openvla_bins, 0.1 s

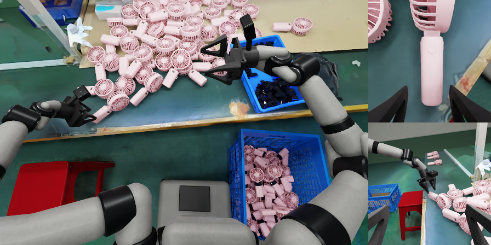R 63 -171 468, -100 9 0, -8 -87 48, 88. L -380 -34 685, 36 7 93, 63 71 -30, 47. Camera 678, -2 -38 -93

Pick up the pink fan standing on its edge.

128 128 128 128 128 128 254 129 128 133 128 128 128 136
